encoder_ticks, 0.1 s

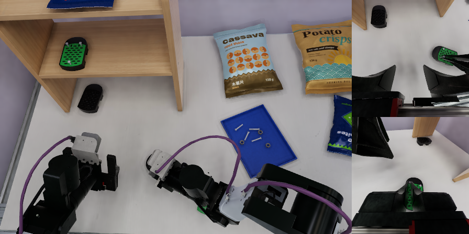R joints 62 117 42 62 3 -7, 241 123 57, 50 83 -22, 86 -48 15, 6. L joints -12 37 16 -14 -1 -1, 233 260 88, 81 -14 -57, -17 -99 0, 82. Camera -14 -12 852, 46 9 -88, 4 -100 -8
2757,3384,2526,2756,2082,1964,6,1914,2468,2229,1883,2034,2037,82

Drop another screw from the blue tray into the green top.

2756,3401,2528,2755,2080,1968,0,1914,2468,2229,1883,2034,2037,82
